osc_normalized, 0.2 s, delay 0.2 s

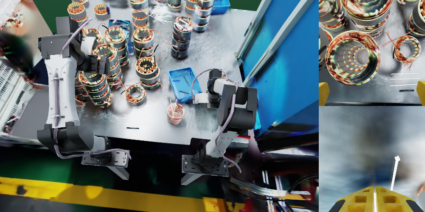R 323 -284 28, 16 -23 -96, 99 3 15, 0. L 278 273 318, 47 1 -88, 1 -100 -1, 94. Camera -177 -14 878, 48 2 -88, 8 -100 2

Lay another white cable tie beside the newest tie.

[0.000, 0.000, 0.000, 0.000, 0.000, 0.000, 0.70, 0.000, 0.000, 0.000, 0.000, 0.000, 0.000, -1.00]
